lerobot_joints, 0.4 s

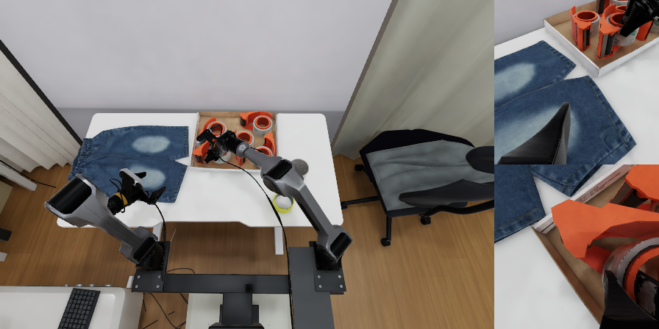R joints 45 145 -122 2 45 -7, 417 118 88, 27 33 -91, 77 -64 0, 19. L joints 57 99 -19 99 -64 -14, 252 335 153, 71 -50 -49, -58 -81 -1, 99. Camera -163 -19 1061, 48 -1 -88, 0 -100 1
{"right_j1.pos": 44.7, "right_j2.pos": 145.0, "right_j3.pos": -121.8, "right_j4.pos": 1.9, "right_j5.pos": 44.7, "right_j6.pos": -7.0, "right_grip.pos": 19, "left_j1.pos": 57.0, "left_j2.pos": 98.5, "left_j3.pos": -19.3, "left_j4.pos": 98.9, "left_j5.pos": -64.4, "left_j6.pos": -14.0, "left_grip.pos": 99}

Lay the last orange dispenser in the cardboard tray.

{"right_j1.pos": 44.6, "right_j2.pos": 148.1, "right_j3.pos": -120.7, "right_j4.pos": 2.5, "right_j5.pos": 40.8, "right_j6.pos": -7.6, "right_grip.pos": 0, "left_j1.pos": 57.0, "left_j2.pos": 98.5, "left_j3.pos": -19.3, "left_j4.pos": 98.9, "left_j5.pos": -64.4, "left_j6.pos": -14.0, "left_grip.pos": 100}
